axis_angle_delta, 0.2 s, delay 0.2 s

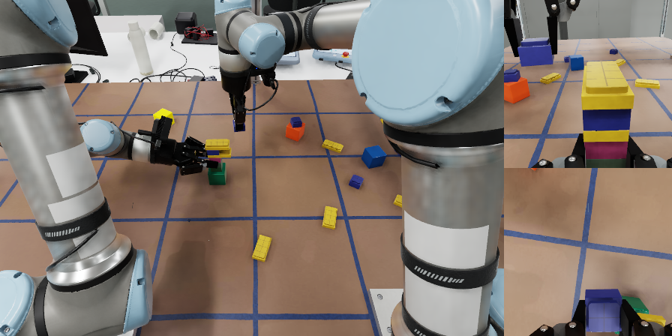R 527 42 160, -1 0 -100, -99 -16 1, 32. L 460 110 81, 1 -97 -26, -100 -1 -1, 32. Camera -138 6 668, 69 0 -72, -1 -100 -1

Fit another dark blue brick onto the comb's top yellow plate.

right position: -6.7 7.4 1.9; rotation: -0.04 -0.01 -1.00 8.7; gripper: 0.0
left position: 0.0 0.0 0.0; gripper: 0.0
